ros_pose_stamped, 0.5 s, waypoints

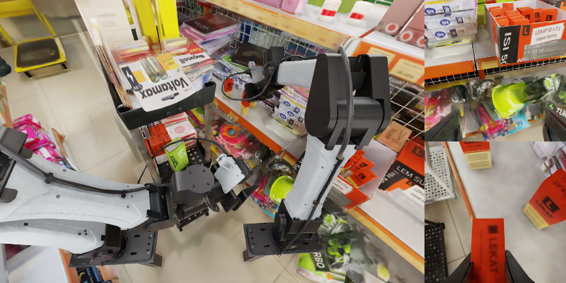R 496 -203 108, 60 21 -78, 26 -96 -5, 20. L 124 -122 132, 43 -87 -25, -90 -44 -2, 65. Camera -83 -7 546, 62 -6 -78, -5 -100 3
right_pose: {position: {x: 0.4964, y: -0.2030, z: 0.1076}, orientation: {x: -0.935, y: -0.117, z: -0.328, w: 0.069}}
right_gripper: {position: 0.0203}
left_pose: {position: {x: 0.1239, y: -0.1217, z: 0.1323}, orientation: {x: 0.667, y: -0.423, z: 0.524, w: 0.317}}
left_gripper: {position: 0.0653}

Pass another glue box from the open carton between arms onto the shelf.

right_pose: {position: {x: 0.5770, y: -0.1888, z: 0.1122}, orientation: {x: -0.927, y: -0.085, z: -0.362, w: 0.045}}
right_gripper: {position: 0.0151}
left_pose: {position: {x: 0.1216, y: -0.1197, z: 0.1304}, orientation: {x: 0.670, y: -0.424, z: 0.519, w: 0.319}}
left_gripper: {position: 0.0663}
